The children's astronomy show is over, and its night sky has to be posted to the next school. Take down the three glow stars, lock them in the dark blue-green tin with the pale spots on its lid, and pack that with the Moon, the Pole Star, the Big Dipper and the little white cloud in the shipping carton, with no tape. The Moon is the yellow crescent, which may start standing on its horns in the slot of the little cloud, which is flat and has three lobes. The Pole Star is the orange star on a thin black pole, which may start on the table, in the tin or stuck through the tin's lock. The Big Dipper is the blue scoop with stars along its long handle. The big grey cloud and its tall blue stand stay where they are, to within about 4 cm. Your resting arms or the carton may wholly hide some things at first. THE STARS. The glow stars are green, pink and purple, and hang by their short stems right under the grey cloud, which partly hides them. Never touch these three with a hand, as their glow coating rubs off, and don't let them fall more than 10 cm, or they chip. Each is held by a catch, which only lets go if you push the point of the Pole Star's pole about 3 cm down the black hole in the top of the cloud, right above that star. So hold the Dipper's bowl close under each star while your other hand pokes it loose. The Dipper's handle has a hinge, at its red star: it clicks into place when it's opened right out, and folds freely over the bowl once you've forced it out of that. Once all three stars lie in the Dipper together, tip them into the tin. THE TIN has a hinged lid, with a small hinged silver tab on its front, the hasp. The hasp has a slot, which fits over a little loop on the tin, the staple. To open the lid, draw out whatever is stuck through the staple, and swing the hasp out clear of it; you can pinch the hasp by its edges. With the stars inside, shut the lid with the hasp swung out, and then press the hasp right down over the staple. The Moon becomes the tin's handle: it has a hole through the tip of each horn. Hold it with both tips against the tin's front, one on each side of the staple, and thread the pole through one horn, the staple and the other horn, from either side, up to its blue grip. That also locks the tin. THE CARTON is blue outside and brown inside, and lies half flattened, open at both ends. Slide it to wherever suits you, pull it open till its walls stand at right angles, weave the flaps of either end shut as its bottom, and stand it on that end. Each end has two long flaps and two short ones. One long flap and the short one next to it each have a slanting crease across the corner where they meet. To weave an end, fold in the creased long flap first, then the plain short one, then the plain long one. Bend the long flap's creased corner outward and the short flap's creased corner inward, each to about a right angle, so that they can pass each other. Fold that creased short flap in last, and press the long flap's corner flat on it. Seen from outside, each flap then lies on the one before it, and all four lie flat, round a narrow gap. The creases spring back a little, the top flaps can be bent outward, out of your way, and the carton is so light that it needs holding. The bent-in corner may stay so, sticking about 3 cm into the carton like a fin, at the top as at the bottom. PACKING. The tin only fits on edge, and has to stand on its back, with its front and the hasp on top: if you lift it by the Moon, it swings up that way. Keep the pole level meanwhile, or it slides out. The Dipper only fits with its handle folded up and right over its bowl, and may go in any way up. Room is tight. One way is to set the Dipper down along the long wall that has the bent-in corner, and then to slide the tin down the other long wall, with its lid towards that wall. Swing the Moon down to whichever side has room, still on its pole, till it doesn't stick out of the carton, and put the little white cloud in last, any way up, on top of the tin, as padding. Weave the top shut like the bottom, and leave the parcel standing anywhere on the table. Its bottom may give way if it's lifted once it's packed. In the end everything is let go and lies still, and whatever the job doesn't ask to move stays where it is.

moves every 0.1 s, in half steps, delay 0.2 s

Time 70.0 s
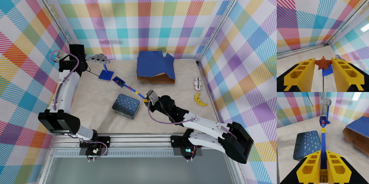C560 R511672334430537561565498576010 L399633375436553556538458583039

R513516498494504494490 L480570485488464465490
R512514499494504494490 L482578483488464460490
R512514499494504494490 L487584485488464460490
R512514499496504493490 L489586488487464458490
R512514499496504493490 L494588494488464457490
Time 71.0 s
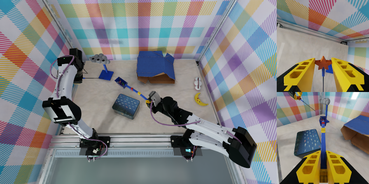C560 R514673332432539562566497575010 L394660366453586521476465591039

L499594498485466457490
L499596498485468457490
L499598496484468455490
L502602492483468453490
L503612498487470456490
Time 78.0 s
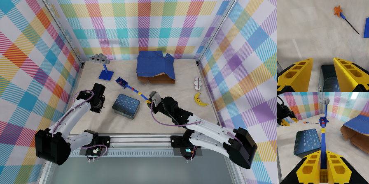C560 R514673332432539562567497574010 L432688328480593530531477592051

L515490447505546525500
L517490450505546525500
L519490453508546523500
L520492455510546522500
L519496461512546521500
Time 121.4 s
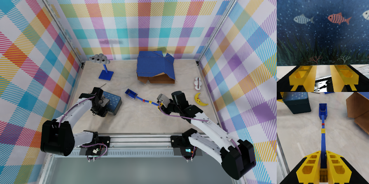C560 R535685329443572541554496584010 L434704320501600503593501462029

R522478471471448464490 L502488511
R517484467470444467490 L499490503502500499500
R513484469473442470490 L498490494497500499500
R509488470477444472490 L498460487
R507492471479446476490 L499432484498496497500
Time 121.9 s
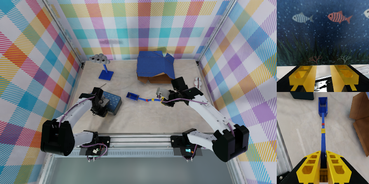C560 R539678334455586524532491594010 L433704319500600502593500462029

R508496468481454482490 L501424487
R508496473482456481490 L512426507508490490500
R507496474481456479490 L524432518510486486500
R506496477481462482490 L527442525510484486500
R506498477482460481490 L537442540514482481500
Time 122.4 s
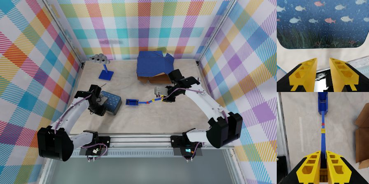C560 R539675337461592512505490599010 L434693319501600504593500464029

R503498472481458479490 L543444550517480479500
R502498470481460479490 L546450551516484477500
R497496471481458479490 L553452558518482476500
R498498468481458479490 L556454566519480475500
R498498468482462481490 L553456565519482478500
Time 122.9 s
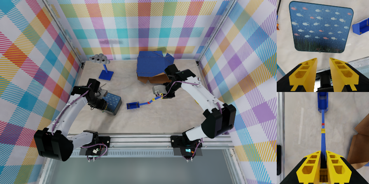C560 R539673340470595505481489598010 L439682327509598515597495475029

R497500466483462478490 L559456576524482474500
R494500466484458477490 L566458584527482472500
R494500466483462478490 L564462580527484472500
R495500465484460477490 L573470584529484468500
R495502465483458475490 L581476588533482466500
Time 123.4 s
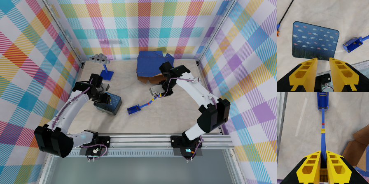C560 R536671342477597504462488592010 L446677335516596523598488483029

R497502463484462477490 L575480580529486468500
R497502463484462477490 L580490579529486468500
R496502462485460474490 L583502577528484467500
R499502462486464476490 L575506565523488470500
R496504462488462475490 L578506570525486469500
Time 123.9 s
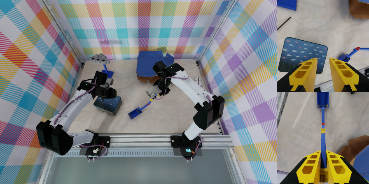C560 R531670342485599504442488581010 L457675345526589537597476489029

R498504461491460472490 L582502575528484467500
R500504461489464473490 L575502568527488468500
R499504462494462473490 L576502570527486468500
R499504462495462472490 L579498575530484466500
R502504463494468473490 L573494566529488471500
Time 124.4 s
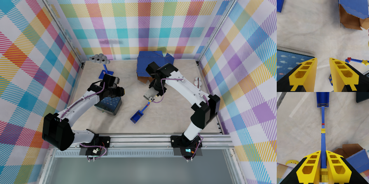C560 R526668341493599509424488564010 L470681353536581547593463494029

R498504461502470470490 L573498569530484470500
R497502459508474468490 L573496576534480468500
R500504461504478471490 L561494570532482472500
R503504457513486469490 L562498571530482470500
R505504451520492469490 L564494577534480465500
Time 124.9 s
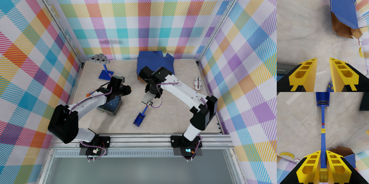C560 R521667337501598519413491548010 L483686360543571555587451496029

R510504454518496473490 L555490567530482470500
R511498452524500474490 L556496566530482470500
R512496453532506476490 L561492572533478466500
R516496463526508478490 L551488562532482472500
R511498459530508477490 L554494562530480470500
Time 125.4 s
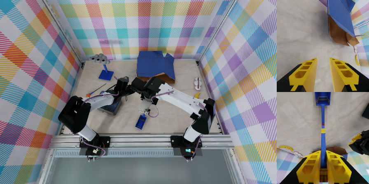C560 R517668330511593535409495541010 L492692369545560566581441499029

R513502458533510478490 L557486570534478465500
R520504465527510479490 L548480564532482469500
R519504463526508478490 L551482562529484471500
R520504469526508478490 L551466562532484472500
R523508470527508475490 L557466563532486472500
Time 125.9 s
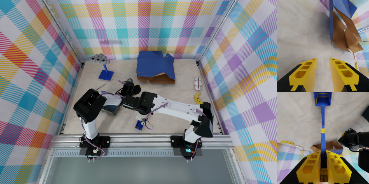C560 R514668323515584552408493539010 L499702375544554571576435503029

R525510473521506474490 L545474549527488475500
R526516478517506472490 L529472536521490481500
R525518480513504469490 L519464528519492485500
R522518478510502469490 L517460525518494488500
R524516479509500470490 L517464522517496489500
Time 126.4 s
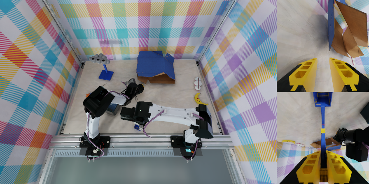C560 R512669318517576562409489539010 L504705380544547576571430503029

R524516479506500469490 L518468519515498490500
R526516478504500471490 L517470518515498490500
R523518477503500469490 L517472518513498491500
R526518478503500469490 L517474518513500491500
R527516482502500470490 L517474518514500493500
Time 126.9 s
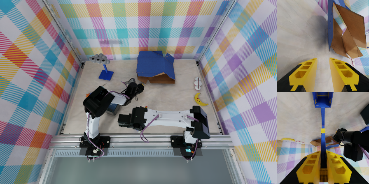C560 R510671315519571568408489538010 L504704380544547577571430503029

R530510487500500471490 L517474518514498493500
R532508490498502472490 L517474518514498493500
R533508492498502472490 L517474518514500493500
R533508492498500472490 L517472518513500491500
R532508490498500472490 L516474516513498491500
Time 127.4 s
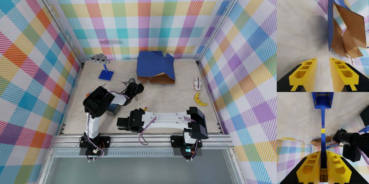C560 R510671314520570569408490537010 L504704380544547577571430503029

R532506490498500475490 L511476512513498494500
R532502493497500478490 L507482507509498496500
R528496495498500482490 L502488506505500497500
R525496498497500485490 L501494504
R518498498498500489490
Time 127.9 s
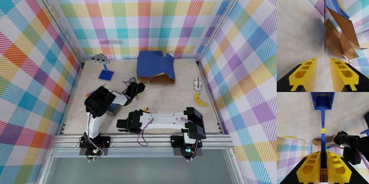C560 R511673313524568569407496537010 L507701382545541579569427499029

R511500498498500494490
R504500499 L497504499
L497504499
L499504498
L501504497
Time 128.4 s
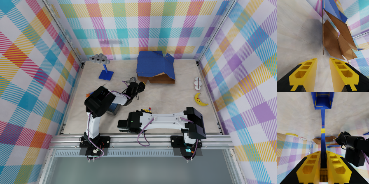C560 R514672313528567569407501537010 L507700383545540580568427498029

L501504497
L501504497
L501504497
L502504496
R500502500500500500530 L501504497
R500502500500500500530
R498502501500500500522 L501504497
L501504497
hold
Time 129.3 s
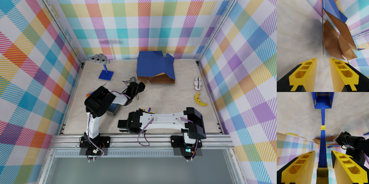C560 R514672313528567568407501537039 L507700383545540580568427498029

hold
hold
hold
hold
hold
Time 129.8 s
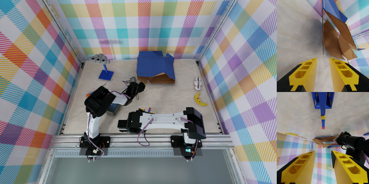C560 R514672313529567568407501537039 L507700383545540580568427498029

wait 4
R488480486500494514500
R481462472502488528500
R475444459502482539500
R473428453502480549500
R483442468500488539500
R490464485500494524500
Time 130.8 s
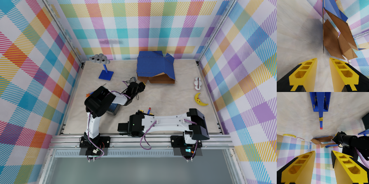C560 R511667308516569571405491530039 L507701382545540580568427498029

R504490509494512523500
R515496526490526531500
R525500537485538539500
R531498542484546544500
R528498539486546548500
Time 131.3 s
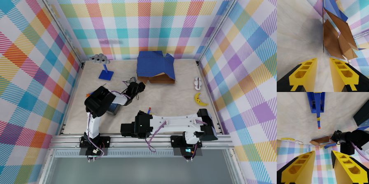C560 R513666308513572568407485534039 L507701382545540580568427498029

R525500537486546548500
R525500537487546549500
R522498536490546550500
R521498534490546550500
R518496534493546551500
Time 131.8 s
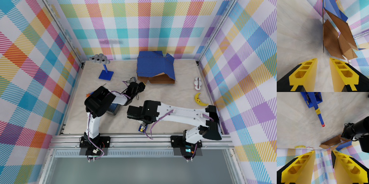C560 R522668317519581556425476561039 L507701382545540580568427498029

R518496534494546552500
R518494534496546551500
R517492532497546553500
R515490533500546553500
R515488533500546553500
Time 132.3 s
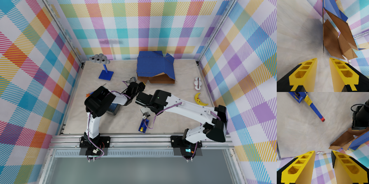C560 R532670325518588543454469583039 L507701382545540580568427498029

R513486534502546554500
R513484534504546553500
R512484535507546553500
R512480535508546555500
R513478537510546554500
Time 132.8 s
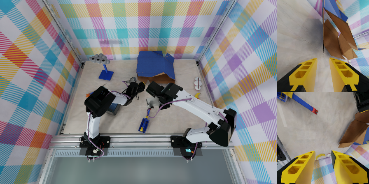C560 R540671330513593535484467593039 L507701382545540580568427498029

R513476537512546554500
R514474539514544553500
R514472539517544554500
R515468540518544553500
R513464542520544554500
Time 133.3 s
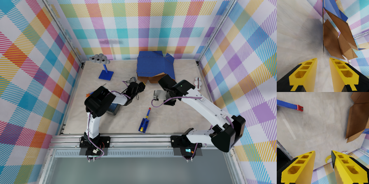C560 R549672334504595532520468593039 L507701382545540580568427498029

R515462543521542553500
R517460544524542554500
R519458543527542551500
R522454543529542550500
R523450542531540549500
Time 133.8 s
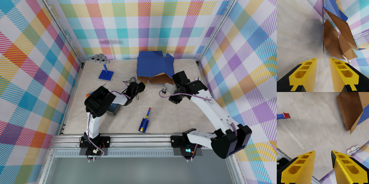C560 R558671338493594535553474581039 L507701382545540580568427498029

R526448543533540550500
R531446542535540549500 L501502497
R532442541538538546500 L503502515500502500500
R534438540539538544500 L503502534499504498500
R533434538542534541500 L508500548
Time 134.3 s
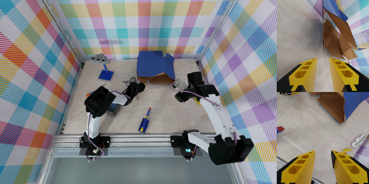C560 R568669341485589544579483559039 L507701382545541579568427498029

R529434536543530539500 L507486560
R521436534541524533500 L506476556506502494500
R514440532537518526500 L508474545506502494500
R511444531535514520500 L507478536505502497500
R512448528533512517500 L505480533
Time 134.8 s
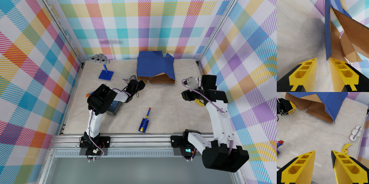C560 R577666342482581556593495537039 L507704389546542578568426499029

R512448525532510512500 L504478531
R512448525531510510500 L502478532505500497500
R512448525530510509500 L502478532505500497500
R512450525530510509500 L502478532505500497500
R508452523531506506500 L503478529505500497500
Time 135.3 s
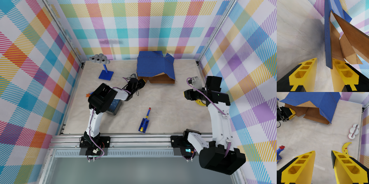C560 R581665343482577561596500528039 L508703392547541578567426499029

R504452524529504504500 L504478524506500498500
R500452524528500503500 L503480519
R498452526528500503500 L502480518
R498452526528500503500 L502480518
R498452526528500503500 L502478518
